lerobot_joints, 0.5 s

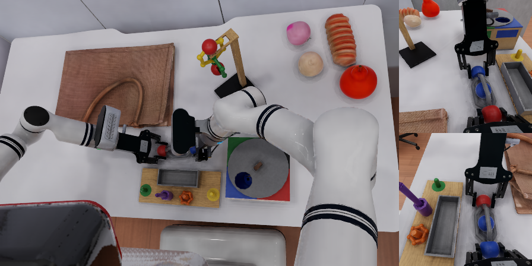R joints 56 102 -151 -55 -83 -42 116, 308 -3 21, -4 47 -88, 100 10 0, 33. L joints -34 -103 117 36 -101 -64 112, 301 98 19, -3 -67 -74, -100 5 0, 33. Camera 134 -204 831, 25 23 -94, 5 -97 -22
{"right_j1.pos": 55.9, "right_j2.pos": 102.0, "right_j3.pos": -151.5, "right_j4.pos": -55.3, "right_j5.pos": -82.6, "right_j6.pos": -41.9, "right_j7.pos": 116.4, "right_grip.pos": 62, "left_j1.pos": -34.3, "left_j2.pos": -102.8, "left_j3.pos": 117.0, "left_j4.pos": 36.5, "left_j5.pos": -101.1, "left_j6.pos": -64.5, "left_j7.pos": 112.3, "left_grip.pos": 62}

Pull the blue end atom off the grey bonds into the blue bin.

{"right_j1.pos": 54.3, "right_j2.pos": 100.1, "right_j3.pos": -151.1, "right_j4.pos": -56.1, "right_j5.pos": -81.6, "right_j6.pos": -42.4, "right_j7.pos": 114.1, "right_grip.pos": 0, "left_j1.pos": -34.5, "left_j2.pos": -102.8, "left_j3.pos": 117.1, "left_j4.pos": 36.3, "left_j5.pos": -101.3, "left_j6.pos": -64.5, "left_j7.pos": 112.3, "left_grip.pos": 0}
